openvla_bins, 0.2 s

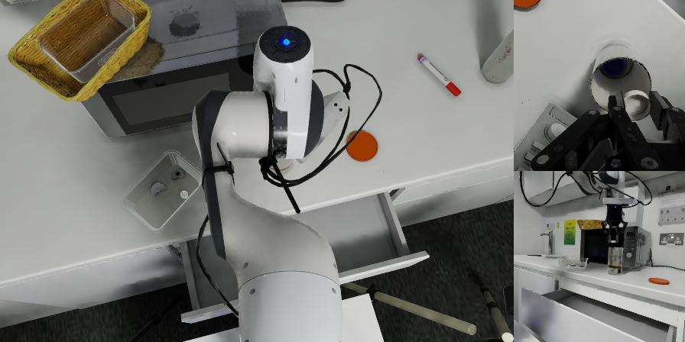R 39 -69 957, 0 31 95, -64 73 -23, 30. Camera 1050, 0 -32 -95

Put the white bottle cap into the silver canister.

132 127 128 128 128 128 1
